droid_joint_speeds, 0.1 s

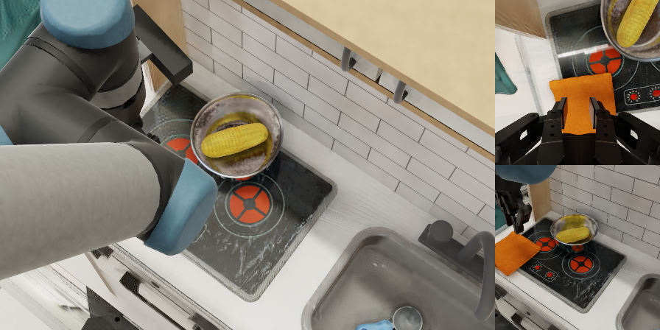R joints -176 -86 145 -151 -86 15, 325 175 135, 2 8 -100, -20 -98 -8, 28. Camera 92 -187 957, 32 24 -92, 59 -80 0

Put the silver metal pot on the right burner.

[-0.94, -0.13, 0.19, -0.15, 0.38, -0.01, 0.67]
